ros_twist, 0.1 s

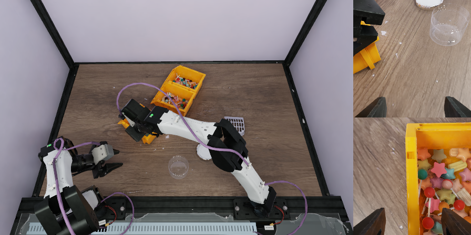R 296 181 91, 33 42 -85, 80 -60 1, 46. L 153 226 131, 31 -80 -52, -93 -36 -1, 46. Camera -169 5 945, 52 0 -85, 0 -100 -1

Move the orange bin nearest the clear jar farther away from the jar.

right_twist: {linear: {x: 0.023, y: 0.031, z: -0.056}, angular: {x: 0.00, y: 0.00, z: 0.00}}
right_gripper: {position: 0.045}
left_twist: {linear: {x: 0.003, y: -0.001, z: 0.001}, angular: {x: 0.00, y: 0.00, z: 0.00}}
left_gripper: {position: 0.045}
